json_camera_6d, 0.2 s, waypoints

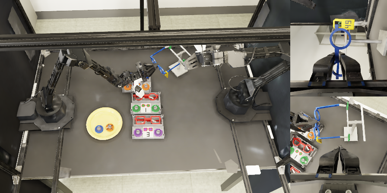R 202 -168 1186, -36 -10 93, 85 -45 28, 0. L 59 -156 1295, 92 -40 2, 16 40 90, 7. Camera 1175, 0 -52 -86
{"right": {"position": [0.202, -0.168, 1.186], "rotation": [-0.392, -0.887, -0.246, 0.847, -0.452, 0.279], "gripper": 0.000}, "left": {"position": [0.059, -0.156, 1.295], "rotation": [0.366, 0.823, -0.433, 0.158, 0.404, 0.901], "gripper": 0.007}}

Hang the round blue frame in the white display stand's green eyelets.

{"right": {"position": [0.202, -0.168, 1.185], "rotation": [-0.392, -0.887, -0.246, 0.847, -0.452, 0.279], "gripper": 0.000}, "left": {"position": [0.063, -0.158, 1.297], "rotation": [0.365, 0.823, -0.434, 0.161, 0.404, 0.901], "gripper": 0.000}}
